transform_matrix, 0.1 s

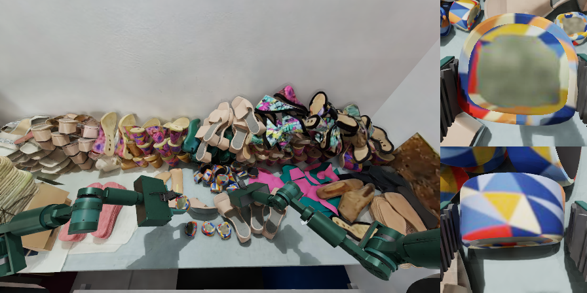R 458 -74 33, 53 42 -74, 46 -87 -16, 58. L 324 147 189, 23 -58 -78, -93 -36 -1, 58. Base. Camera 60 -1 836, 64 0 -77, 0 -100 0
right matrix: 0.709 0.465 0.531 0.458 0.260 -0.872 0.415 -0.074 0.656 -0.156 -0.739 0.033; gripper: 0.058
left matrix: 0.277 -0.932 0.234 0.324 -0.731 -0.362 -0.578 0.147 0.624 -0.011 -0.782 0.189; gripper: 0.058
base: 0.000 0.000 0.000

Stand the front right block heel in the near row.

right matrix: 0.707 0.467 0.530 0.457 0.262 -0.870 0.418 -0.072 0.657 -0.157 -0.738 0.043; gripper: 0.052
left matrix: 0.277 -0.932 0.234 0.325 -0.731 -0.363 -0.578 0.147 0.623 -0.011 -0.782 0.189; gripper: 0.052
